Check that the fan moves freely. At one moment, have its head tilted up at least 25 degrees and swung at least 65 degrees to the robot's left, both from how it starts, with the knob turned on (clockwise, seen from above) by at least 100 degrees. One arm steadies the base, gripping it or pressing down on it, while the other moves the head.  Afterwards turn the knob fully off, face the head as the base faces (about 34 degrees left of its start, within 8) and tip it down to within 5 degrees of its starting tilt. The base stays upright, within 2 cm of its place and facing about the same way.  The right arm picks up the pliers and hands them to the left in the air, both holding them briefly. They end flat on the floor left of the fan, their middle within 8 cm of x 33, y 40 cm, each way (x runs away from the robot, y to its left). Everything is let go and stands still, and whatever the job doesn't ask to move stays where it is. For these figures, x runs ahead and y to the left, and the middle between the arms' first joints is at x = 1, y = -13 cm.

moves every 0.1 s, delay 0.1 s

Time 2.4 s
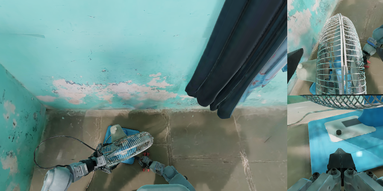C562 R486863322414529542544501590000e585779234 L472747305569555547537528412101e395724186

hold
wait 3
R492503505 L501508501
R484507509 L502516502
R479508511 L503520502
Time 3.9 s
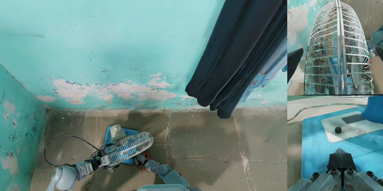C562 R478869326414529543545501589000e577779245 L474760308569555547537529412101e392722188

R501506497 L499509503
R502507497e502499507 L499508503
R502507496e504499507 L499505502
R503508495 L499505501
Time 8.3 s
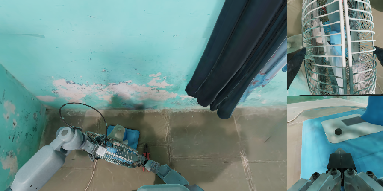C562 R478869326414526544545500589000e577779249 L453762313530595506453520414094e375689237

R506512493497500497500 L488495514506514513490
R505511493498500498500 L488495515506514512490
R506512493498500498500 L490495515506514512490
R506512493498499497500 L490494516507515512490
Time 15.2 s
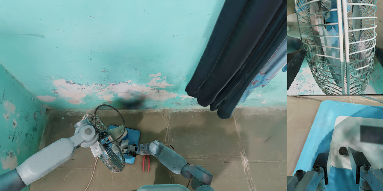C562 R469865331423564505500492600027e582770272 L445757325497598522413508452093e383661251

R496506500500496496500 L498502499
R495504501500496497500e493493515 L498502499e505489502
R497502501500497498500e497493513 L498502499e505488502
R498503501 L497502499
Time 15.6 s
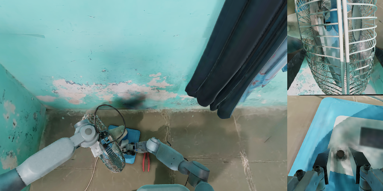C562 R467867332426568501495493600027e578768277 L445757325497598522413508452093e383660251

R497504500 L498502499
R496505500 L498502499
R498503500 L498502499
L498502499
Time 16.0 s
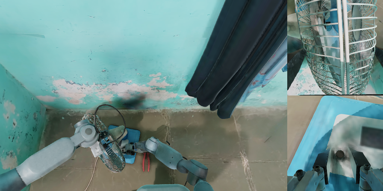C562 R466868332427568501494492600027e577768278 L445757325497598522413508452093e383659251

L498502499
L498502499
L498502499
L498502499
L498502499
L498502499
L498502499
L498502499
L498502499
L498502499
L498502499
R502501500 L498502499
R504501500 L498502499
R504503500 L498502499
R502504499 L498502499
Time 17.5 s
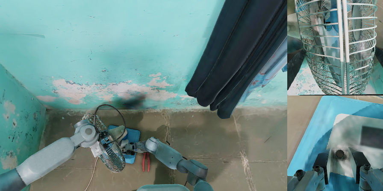C562 R467868332427568501494492599027e576768278 L445757325497598522413508452093e384659251

R501504499500500499473 L498502499e504491502
R500502499500500499473 L498502499e504491502
R500501499499500500482 L498502499
R500500499499500500487 L498502499
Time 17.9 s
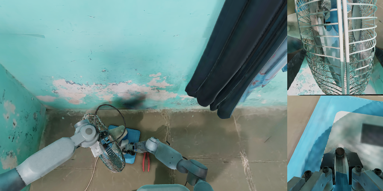C562 R467869332427569501494492599014e576768278 L445757325497598522413508452093e384658251

R500500499500500500487 L498502499
R500500499500500500487 L498502499
R501502498 L498502499
R501503496 L498502499
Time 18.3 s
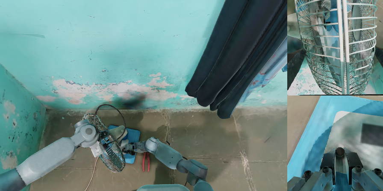C562 R467869332428569501494492599014e576768278 L445757325497598522413508452093e384658251

R501504495 L498502499
R501505493 L498502499
R502506492e504498502 L498502499
R502507491e504498502 L498502499
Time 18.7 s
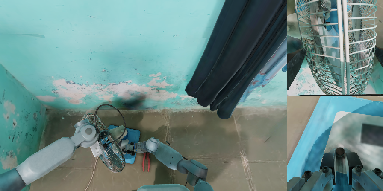C562 R467869332427568502494492600014e577768278 L445757325497598522413508452093e384657251

R502507491 L498502500
R502506491 L498501501498499501490e507489505
R502506491 L498501502e508487507
R502506491 L499501503
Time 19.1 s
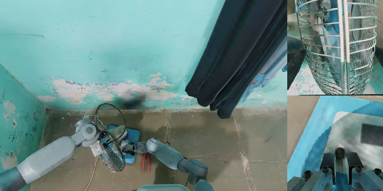C562 R467869332427568502495491599014e577767279 L445757325496598521413507451093e385656252

R502506491 L499500504498500501490
R502506491 L499500505
R502506491 L500499506498499501490
R502506490 L500499507
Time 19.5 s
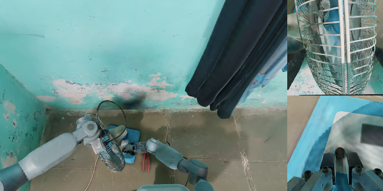C562 R467869332427568502495491599014e577767279 L445757327495598518413505451093e388653254

R502506490 L501498509498499502490
R502506491e502498503 L502497511497499502490e515485516
R502506491e502497504 L502496514496499502490
R502506491 L503496515496499502490
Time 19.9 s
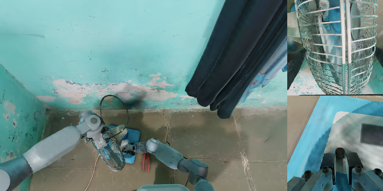C562 R467869332427568503495491599014e578767280 L446756330492599514413500450093e392648260

R502506491 L503496517496499502490
R502506491 L503496518496499502490
R502506491 L504497519496499502490
R502506491 L504497519496499502490
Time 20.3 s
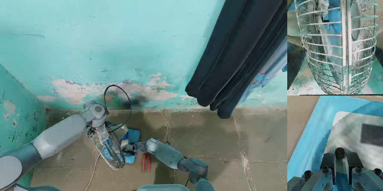C562 R467869333427568502495491599014e578766281 L447754335489599507414494450093e400644268

R502506491 L504498519496499502490e528486522
R502506491 L504498519496498502490e531486521
R502506491 L504499519496498503490
R502506491 L504500519496498502490
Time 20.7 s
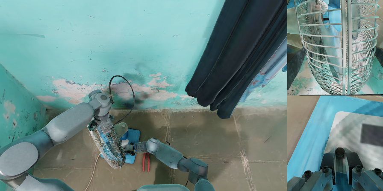C562 R467869333427568502495491599014e578766281 L448752342485599501414487450093e409640277

R502506491 L505500519496499502490
R502506491 L505501519496499502490e532494521
R502506491e502498503 L505502519496499502490e535493520
R502506491e502497504 L505502519495499502490
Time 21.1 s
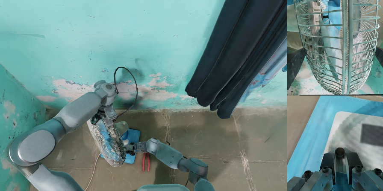C562 R467869333427568502495491599014e578766281 L449751349481598494415480451093e419639285

R502506491 L505503519495498502490
R502506491 L505503517496498502490
R502506491 L504504511e524498511
R502506491 L503504509498499501490e524496508
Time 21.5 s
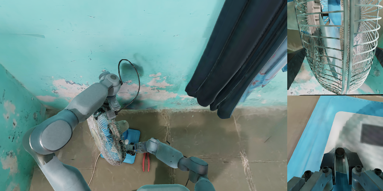C562 R467869332427568502495491599014e578765282 L450751355478597487416474452093e428640293

R502506491 L503504509
R502506491 L503504508498499500490
R502506491 L503504507
R502506491 L503504506499499500490
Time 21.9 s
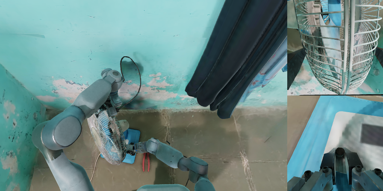C562 R467869332427568502495491599014e578765282 L451751358476596484417472453093e435640296

R502506491 L503505506499499500490e514502507
R502506491 L503505506498499500490e514503507
R502506491 L503505506
R502506491 L503504504
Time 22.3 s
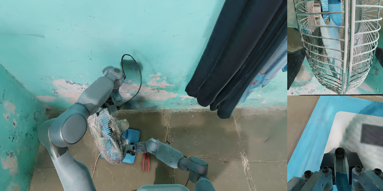C562 R467869332427568502495491599014e578765282 L451751360475595482417470453093e438641298

R502506491 L502504501
R502506491 L502504500
R502506491 L502504500
R502506491 L502504500
R502506491 L502504500
R502506491 L502504500
R502506491 L502504500
R502506491 L502504500
R502506491 L502504500
R502506491 L502504500
R502506491 L502504500
R502506491 L502504500
R502506491 L502504500
R502506491 L502503500
R502504493 L501502500
R501502495 L501502500
R501500498 L501502500
R500498500 L501502500
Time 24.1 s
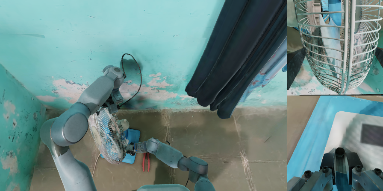C562 R467869332427568502495491599014e578765282 L451751361475595482417469453093e439642299

R500498500 L501502500
R500498500498504501490 L501502500
R500498500497508502490 L501502500
R500499500496514503490 L501502500
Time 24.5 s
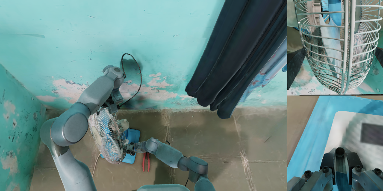C562 R467869333427569503498493600014e579766281 L451751361475595482417469453093e438642299

R500499500494518503490 L501502500
R500499500495519504490 L501502500
R500499500497519504490 L501502500
R500499500499520504490 L501502500
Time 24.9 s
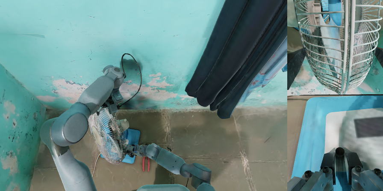C562 R467869333427566517522500598013e582770273 L451751361475595482417469453093e438642299

R500499500500520504490 L501502500
R500499500500520503490e500510474 L501502500
R500499500500520502490e496509476 L501502500
R500499500501519501490 L501502500
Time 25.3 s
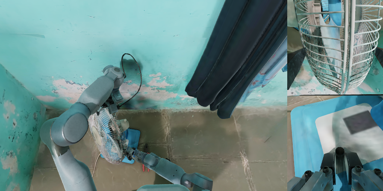C562 R467869334432563537549501587013e582774261 L451751361475595482417469453093e438642299

R500499500501519501490 L501502500
R500499500499520503490 L501502500
R500499499497520505490 L501502500
R501499499497520506490 L501502500
